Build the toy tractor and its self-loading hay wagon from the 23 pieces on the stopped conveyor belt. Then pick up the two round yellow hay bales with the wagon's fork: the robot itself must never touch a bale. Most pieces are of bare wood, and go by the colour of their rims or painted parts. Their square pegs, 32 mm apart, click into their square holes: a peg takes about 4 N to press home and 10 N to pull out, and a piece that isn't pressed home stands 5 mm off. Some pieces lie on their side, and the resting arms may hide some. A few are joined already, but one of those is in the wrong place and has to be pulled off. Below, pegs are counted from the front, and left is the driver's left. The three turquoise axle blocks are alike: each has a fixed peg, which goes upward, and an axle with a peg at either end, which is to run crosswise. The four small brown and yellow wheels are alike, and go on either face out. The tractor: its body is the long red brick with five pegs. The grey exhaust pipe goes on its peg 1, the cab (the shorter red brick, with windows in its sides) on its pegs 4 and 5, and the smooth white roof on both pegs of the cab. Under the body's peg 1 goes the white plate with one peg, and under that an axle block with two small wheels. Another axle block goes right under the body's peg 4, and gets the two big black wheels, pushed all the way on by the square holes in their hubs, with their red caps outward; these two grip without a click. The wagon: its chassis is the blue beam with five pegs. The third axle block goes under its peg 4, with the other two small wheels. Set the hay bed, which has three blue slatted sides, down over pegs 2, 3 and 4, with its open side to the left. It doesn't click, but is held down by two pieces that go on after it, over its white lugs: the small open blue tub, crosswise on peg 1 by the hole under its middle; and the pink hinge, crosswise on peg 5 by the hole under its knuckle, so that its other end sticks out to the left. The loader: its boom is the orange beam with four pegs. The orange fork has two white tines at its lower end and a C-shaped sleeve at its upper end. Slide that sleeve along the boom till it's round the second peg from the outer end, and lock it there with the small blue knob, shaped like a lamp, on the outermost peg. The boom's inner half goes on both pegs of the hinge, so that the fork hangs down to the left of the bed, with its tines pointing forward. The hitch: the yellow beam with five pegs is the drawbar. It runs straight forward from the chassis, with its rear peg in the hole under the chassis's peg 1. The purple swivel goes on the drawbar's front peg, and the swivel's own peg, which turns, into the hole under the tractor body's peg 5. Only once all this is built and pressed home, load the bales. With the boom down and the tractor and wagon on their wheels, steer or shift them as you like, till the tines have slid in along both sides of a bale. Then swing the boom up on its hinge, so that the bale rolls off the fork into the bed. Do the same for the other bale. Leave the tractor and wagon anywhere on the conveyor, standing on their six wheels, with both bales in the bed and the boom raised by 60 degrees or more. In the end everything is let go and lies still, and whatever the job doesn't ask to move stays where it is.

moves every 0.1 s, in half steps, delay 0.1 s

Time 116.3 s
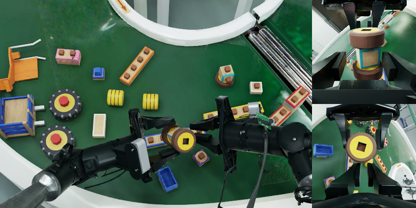C563 R522709338423555532484435574014 L516707335591518536483436575057

L479502488
L481502490
L481502490
L481502490498502502500
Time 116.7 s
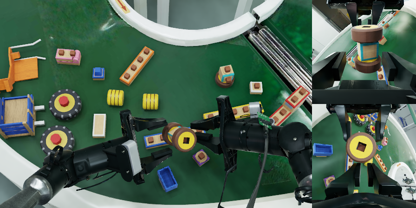C563 R523709338423555533485435574014 L512707334591517537482436575057

L486504491
L491500488500502502500
L497498484502504502500
L498500488
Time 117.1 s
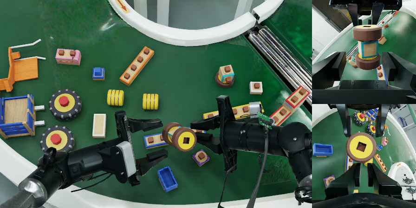C563 R523709338423555533485435574014 L510706333592517536483436574057

L498502492
L499506496
L500508498
L500508498
